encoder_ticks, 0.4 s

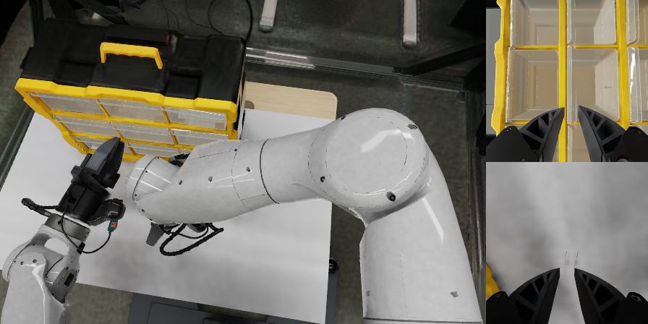R joints 0 -97 -34 -88 -59 -43 23, 286 157 72, 3 16 -99, -96 28 1, 18. L joints 125 -92 -112 -115 85 -34 11, 382 261 196, 98 -22 1, 0 0 -100, 27. Camera 125 -34 844, 37 6 -93, 17 -99 0
2049,943,1657,1045,1372,1563,2310,18,3474,1001,777,735,3010,1666,2173,27

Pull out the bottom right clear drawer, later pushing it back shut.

2055,938,1651,1048,1373,1564,2307,19,3480,1000,776,733,3011,1665,2175,28
